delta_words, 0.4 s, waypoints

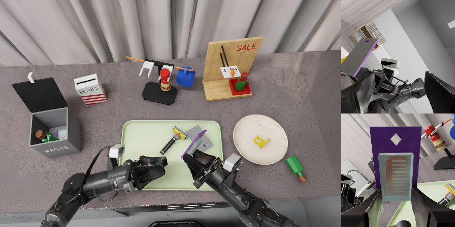R 48 673 210, -72 -5 70, 51 65 57, 38. L -35 596 154, 96 -18 21, -3 -82 -56, 69. Camera 848, -2 89 46, 100 2 0

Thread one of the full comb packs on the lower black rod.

R right 16 down 19 away 47 tipaway 3 cw 11 tipright 8 close 11 L right 0 tipaway 0 open 1
